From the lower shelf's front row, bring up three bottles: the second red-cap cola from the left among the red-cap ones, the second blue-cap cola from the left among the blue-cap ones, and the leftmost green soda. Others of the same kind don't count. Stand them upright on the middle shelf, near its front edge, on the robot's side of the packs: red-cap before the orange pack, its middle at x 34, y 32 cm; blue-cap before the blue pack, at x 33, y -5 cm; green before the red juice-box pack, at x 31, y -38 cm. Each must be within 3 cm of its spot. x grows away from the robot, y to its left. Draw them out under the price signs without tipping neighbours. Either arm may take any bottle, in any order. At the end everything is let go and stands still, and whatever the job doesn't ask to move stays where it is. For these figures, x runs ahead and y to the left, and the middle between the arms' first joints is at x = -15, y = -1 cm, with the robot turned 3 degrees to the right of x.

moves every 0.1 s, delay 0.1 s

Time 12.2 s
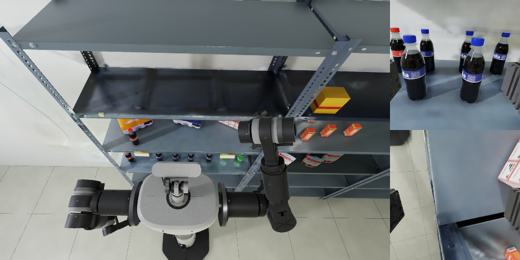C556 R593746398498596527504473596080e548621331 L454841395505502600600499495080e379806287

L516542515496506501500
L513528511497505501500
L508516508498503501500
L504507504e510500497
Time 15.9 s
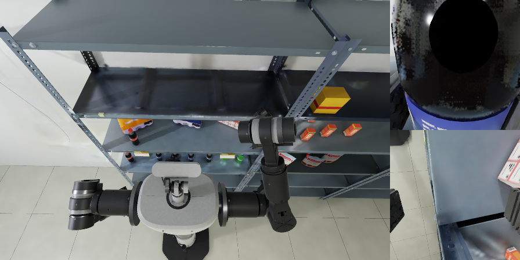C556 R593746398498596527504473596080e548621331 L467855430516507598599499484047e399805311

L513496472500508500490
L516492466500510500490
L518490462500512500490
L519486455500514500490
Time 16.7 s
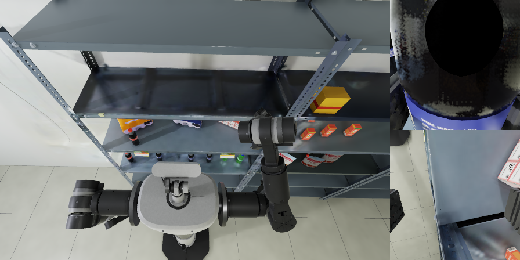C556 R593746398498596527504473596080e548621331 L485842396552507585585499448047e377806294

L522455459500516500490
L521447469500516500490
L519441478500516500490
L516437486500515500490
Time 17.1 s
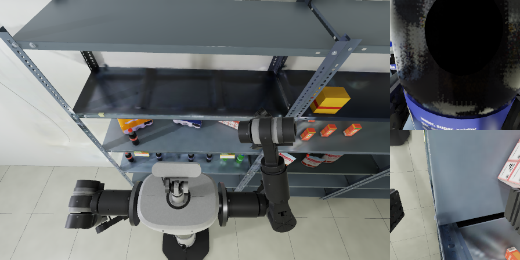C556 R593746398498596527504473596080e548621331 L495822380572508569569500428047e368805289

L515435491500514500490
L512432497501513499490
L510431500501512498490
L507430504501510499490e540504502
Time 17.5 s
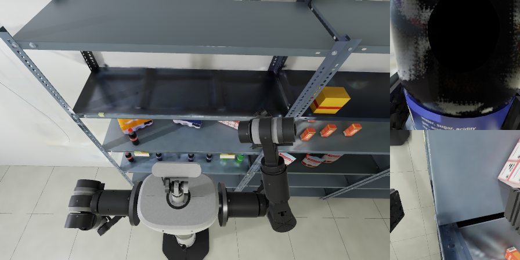C556 R593746398498596527504473596080e548621331 L501795375585508551552500414047e372805288

L505428509501509499490e547504512
L501431518500506498490
L501433524501504498490
L497448534502500499490
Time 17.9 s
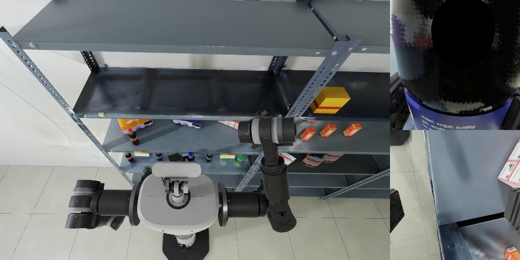C556 R593746398498596527504473596080e548621331 L503767380591509540540499408047e387806295

L495463540502497499490e529495536
L493480552501492499490e528495527
L491492562500489500490
L491504556500489500490
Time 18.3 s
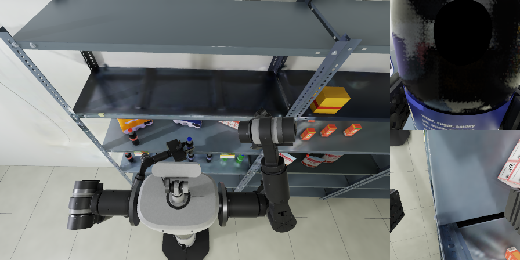C556 R593746398498596527504473596080e548621331 L501755399588507547547500412047e398804310

L492511550500488500490
L495517531499491500490
L498517514500494499490
L500514504500496500490
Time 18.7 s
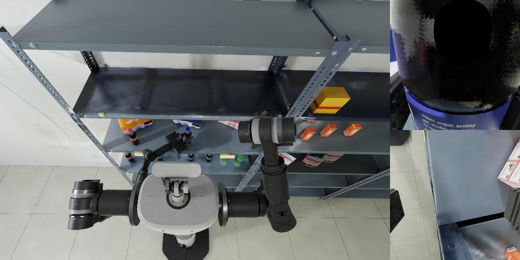C556 R593746398498596527504473596080e548621331 L498759417580507560560500420047e403803313

L501511499e505501489
L500505499
hold
hold
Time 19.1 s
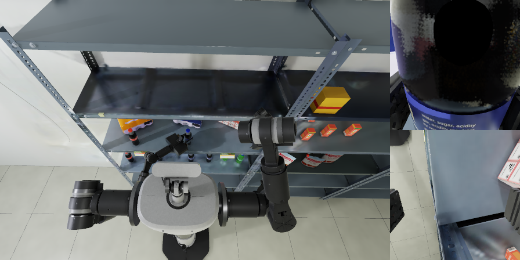C556 R593746398498596527504473596080e548621331 L498763418578507562562500422047e404804309

hold
L500500501500500500524
L500500500500500500524
L500500500500500500513
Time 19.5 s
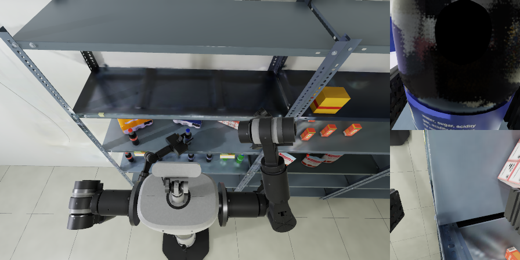C556 R593746398498596527504473596080e548621331 L498763418578507562562500422064e404804309

hold
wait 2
L495500496500500500509
L490500492500500500509
L481500484
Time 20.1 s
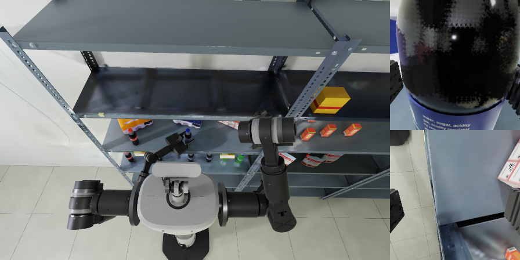C556 R593746398498596527504473596080e548621331 L497762417578506562562500422078e403804308

L474500479
L473501478
L473501479e485502474
L481501485e492501480
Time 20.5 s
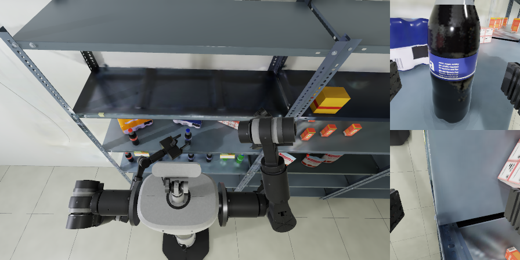C556 R593746398498596527504473596080e548621331 L487761408578506562562500421079e396805301

L488501491
L494501496
L498501499
hold
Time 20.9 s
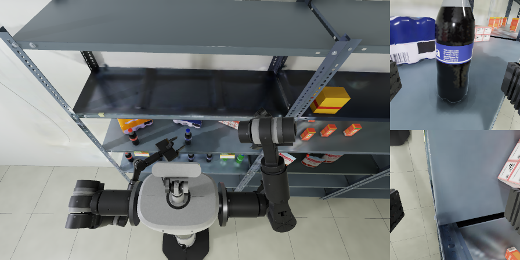C556 R593746398498596527504473596080e549621331 L482761405578507562562500422079e394805296

hold
R500499494499498502500
R500498489498495503500
R501496478497490507500e548478490
R502494467495485512500e567473487
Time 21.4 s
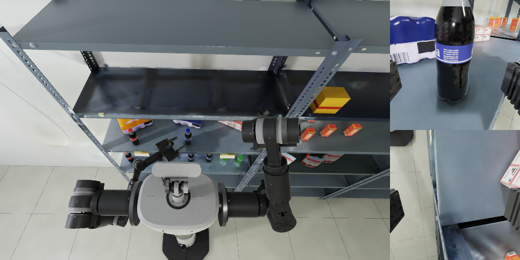C556 R594746394494597525497475597080e555618330 L482761405578507562562500422079e394805296

R505493460496481521500
R511494456498479525500
R520502463503487530500
R527510472507495532500
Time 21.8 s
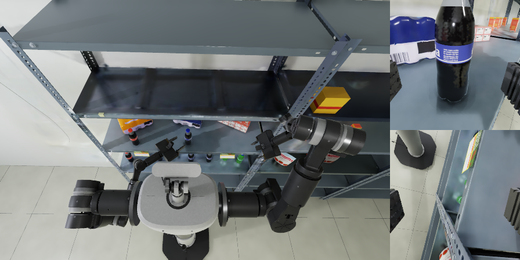C556 R596744377460590514475474593080e594612324 L482761405578507562562500422079e394805296

R528522480512505531500
R528531487515513530500
R522538492515520529500e624583454
R517544496515524527500e606600446
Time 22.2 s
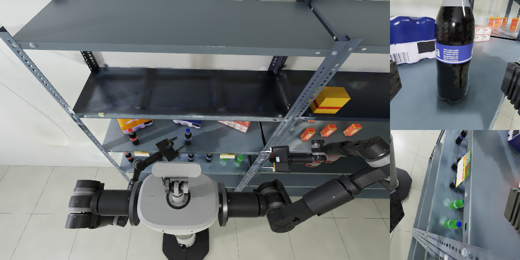C556 R608754369429562534498449586080e649631312 L482761405578507562562500422079e394805296

R508550499514525525500
R502554504513526524500
R493557509510526523500
R488561512507526522500
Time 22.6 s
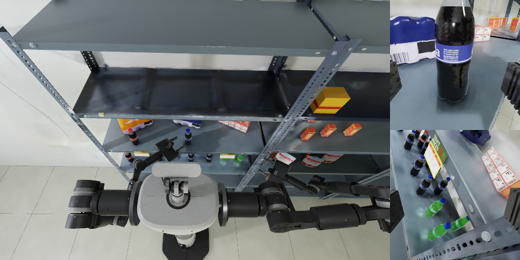C556 R612775370434527570545439565080e681678290 L482761405578507562562500422079e394805296

R480562514504523521500
R476563518502522520500
R471561521502520520500
R470559522500518518500e454609480
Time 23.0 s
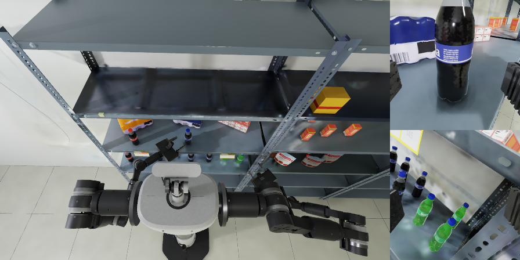C556 R606801377458506591579453539080e680731277 L482761405578507562562500422079e394805296

R467558524499516517500e445598487
R467556526499516517500
R464555526498515515500
R464555527497514514500
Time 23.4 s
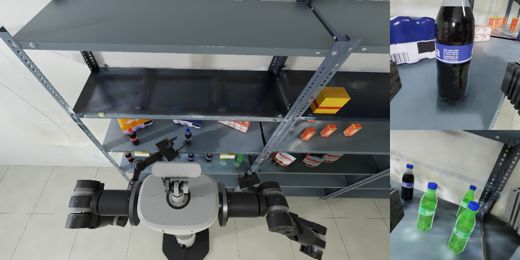C556 R595825388481500598595473518080e658770274 L482761405578507562562500422079e394805296

R462552527497513514500
R462553527496514513500
R464546524496512512500
R468539521496510510500
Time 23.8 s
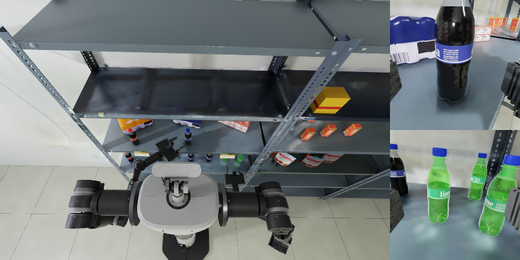C556 R581848398502503600600492499080e631792280 L482761405578507562562500422079e394805296

R476525515498507506500
R484514509499504504500
R493506504
R497501501
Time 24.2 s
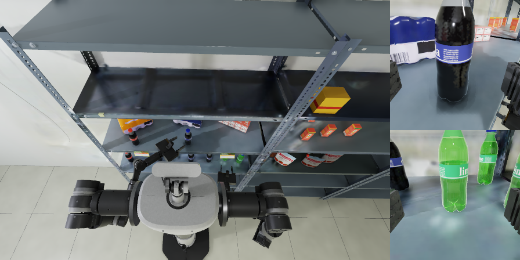C556 R573858404510507599599500490080e615799286 L482761405578507562562500422079e394805296

hold
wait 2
R500500510
R501499520
R501498534
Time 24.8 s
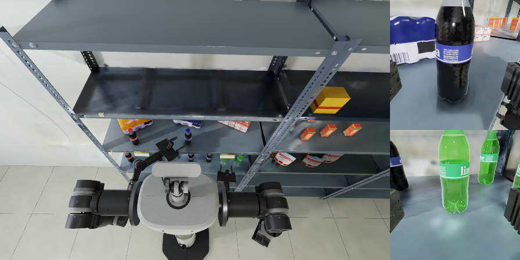C556 R573858406510507599599501490080e614800288 L482761405578507562562500422079e394805296

R502497544
R502496545
R503497542
R502497534
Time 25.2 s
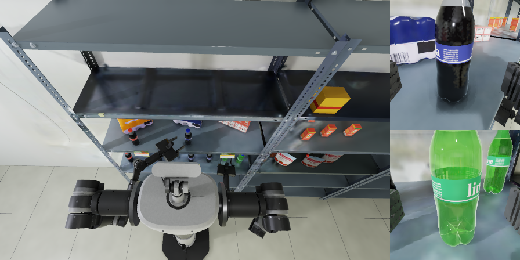C556 R574858423510507599599501490080e612800299 L482761405578507562562500422079e394805296

R502498526
R501499517500500500488
R500499510500500500488
R500499505500500500460
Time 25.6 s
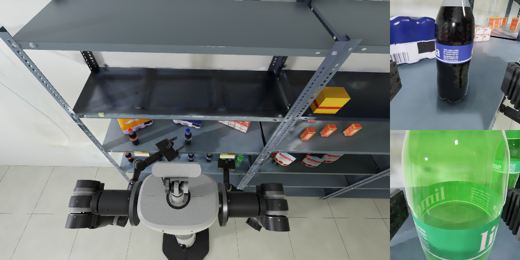C556 R576858433511507599599501489072e610800306 L482761405578507562562500422079e394805296

R500500501500500500462
R500500500500500500479
R500500500500500500485
R499500500500500500485
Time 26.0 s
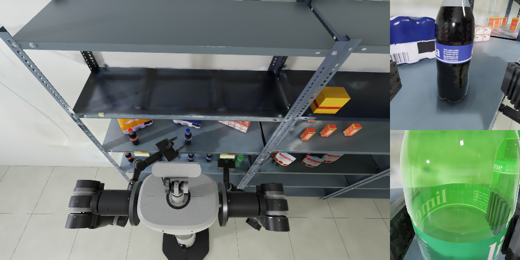C556 R576858433511507599599501489048e610800307 L482761405578507562562500422079e394805296

R499500500500500500485
R500494500
R500488500
R501491500
R502498499
hold
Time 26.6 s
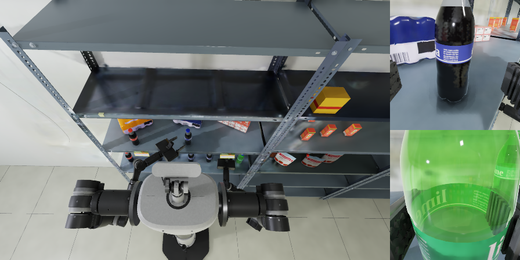C556 R575855433510508599599501489048e611800306 L482761405578507562562500422079e394805296

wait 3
R500498494
R499497488500502500490
R499496477500505500490
R498494470500506500490
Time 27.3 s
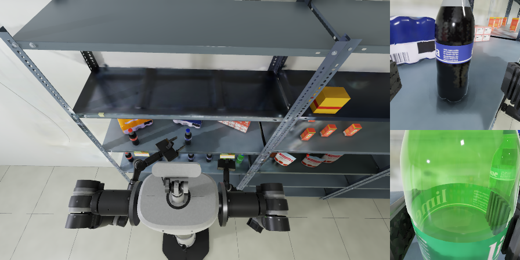C556 R576854430513507599599500487048e611800302 L482761405578507562562500422079e394805296

R497492463500507501490
R497490458500508501490
R496487451499509500490
R496483446499510501490
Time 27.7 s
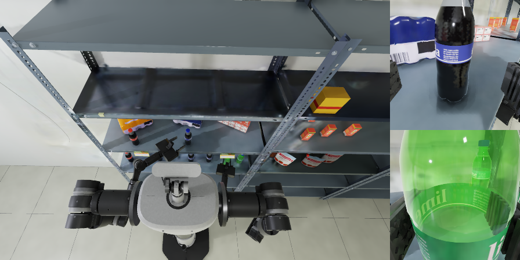C556 R575849414525506597597500475048e608801289 L482761405578507562562500422079e394805296

R496477442499512502490
R497472441499513501490
R496464448499513501490
R496457455499513501490
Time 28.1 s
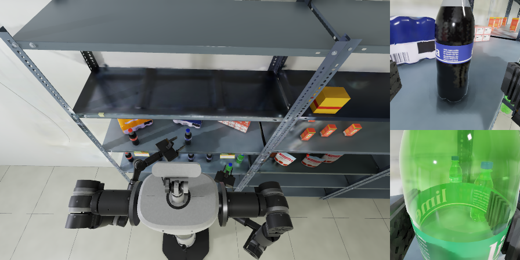C556 R574836391542507591591499458048e601800271 L482761405578507562562500422079e394805296

R497448467500513502490
R498441478500513502490
R499437488500511502490
R500437494500510502490
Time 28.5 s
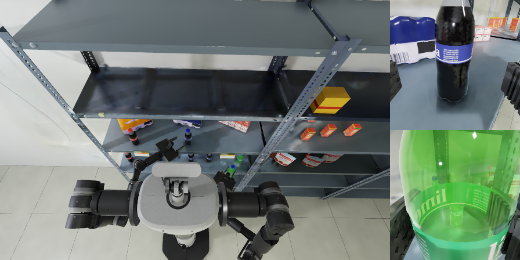C556 R574812379559507581581499441048e590798260 L482761405578507562562500422079e394805296

R502436498500509501490
R501435502501508501490
R502435505501506502490e478506523
R503434509501505502490e480508533
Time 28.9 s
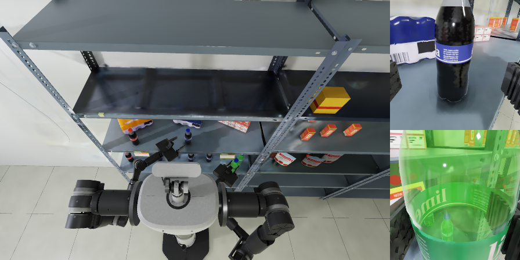C556 R575785378569508572573498431048e577797261 L482761405578507562562500422079e394805296

R502435516
R504439521
R505455528502499502490e489508550
R504469533502497502490e502508556
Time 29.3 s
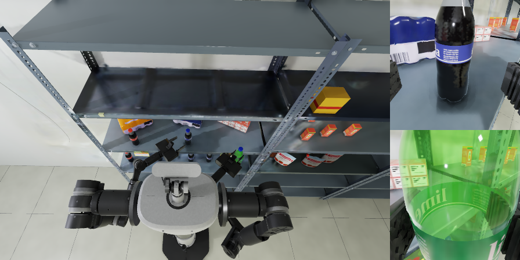C556 R577760385570508571571499430048e569800276 L482761405578507562562500422079e394805296

R503480548502495500490
R504491560502495500490
R505502555501496500490e521502554
R505509547e528501547
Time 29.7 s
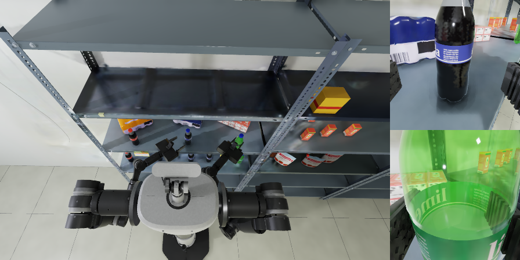C556 R578755406565509576576501435048e570802296 L482761405578507562562500422079e394805296

R503510530
R502513514
R501512505e515500505
R501508500e515500506
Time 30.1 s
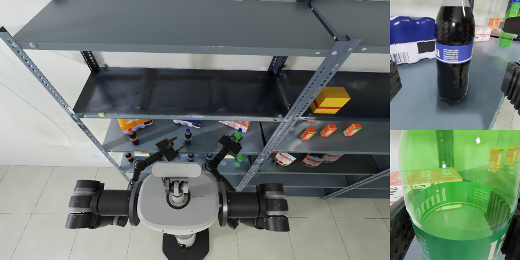C556 R579761417564508576576501435048e578802307 L482761405578507562562500422079e394805296

R500502500
hold
hold
hold
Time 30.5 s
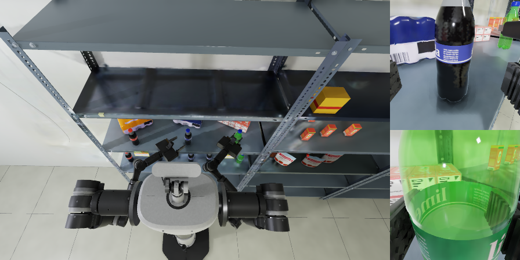C556 R579762417564508576576501435048e581803308 L482761405578507562562500422079e394805296

R500500500500500500523
R500500500500500500523
R500500500500500500512
hold
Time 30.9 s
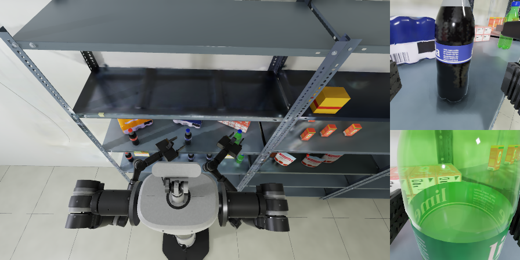C556 R579762417564508576576501435070e581803308 L482761405578507562562500422079e394805296

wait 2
R496500495500500500510
R491499490500500500510
R484500482
R478500475e495500494
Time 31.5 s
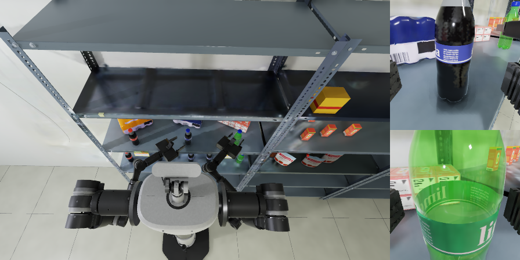C556 R577761414565507576576501435080e580803307 L482761405578507562562500422079e394805296

R477500474e496500496
R478498475
R483500481
R489501489
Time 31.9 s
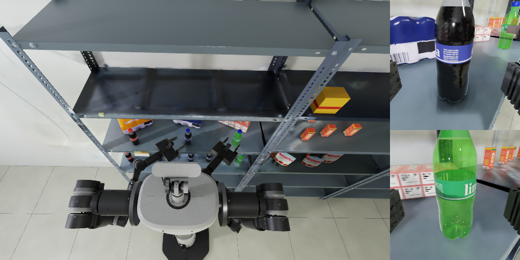C556 R568761403565507576576501435080e577803304 L482761405578507562562500422079e394805296

R495500495e502500505
Re504500507
hold
hold
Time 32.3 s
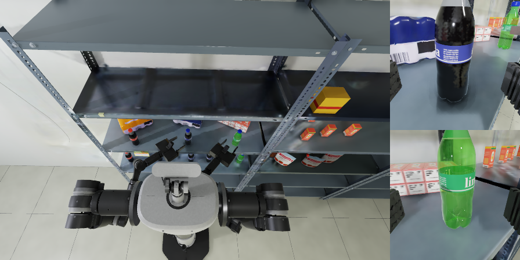C556 R566761401564508576576501435080e577802304 L482761405578507562562500422079e394805296

hold
hold
hold
hold
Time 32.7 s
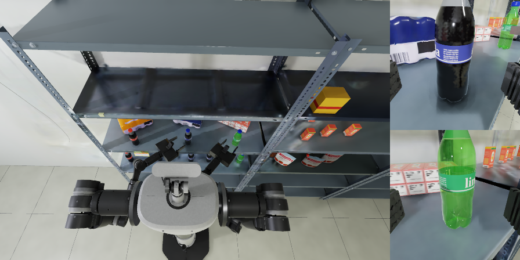C556 R566761401564508576576501435080e577802304 L482761405578507562562500422079e394805296

hold
hold
hold
hold
